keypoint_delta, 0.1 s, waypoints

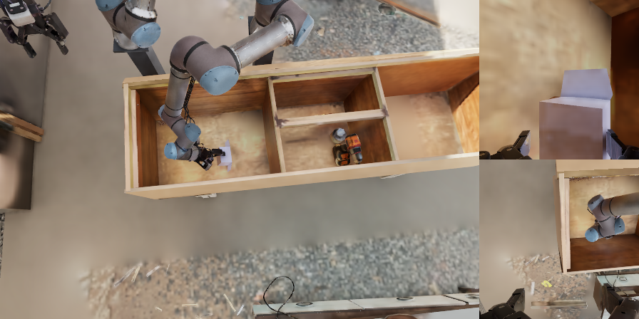R -539 672 458, 6 88 -47, 100 -3 7, 88. L -116 1408 340, 66 74 9, 74 -67 10, 88. Camera 1488, 0 97 22, 100 0 0

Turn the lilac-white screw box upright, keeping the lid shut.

L493490497491519499481505497
